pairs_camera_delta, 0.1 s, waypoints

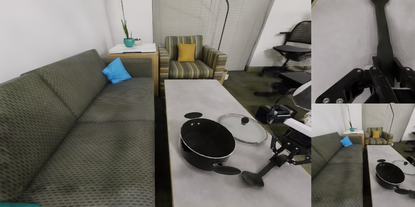R 514 247 529, -48 83 29, -42 -50 76, 26. Camera 526, -1 -84 -55

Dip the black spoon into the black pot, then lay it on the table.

position x=-2 y=+3 z=-3 rotation rx=-0.9 ry=-1.5 rz=-0.2 grip=-26
